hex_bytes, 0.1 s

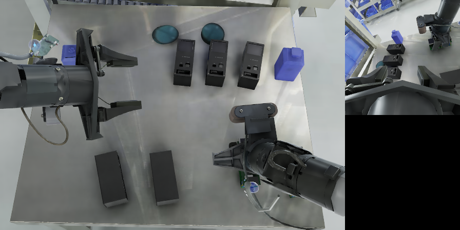R 161 684 229, -3 91 41, -100 0 -9, 35. L -59 507 283, 79 52 32, 10 41 -91, 53. Camera 712, 2 91 41, 100 -2 0

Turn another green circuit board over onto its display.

7DF84472E78B846880FFF8008008008008008005FD
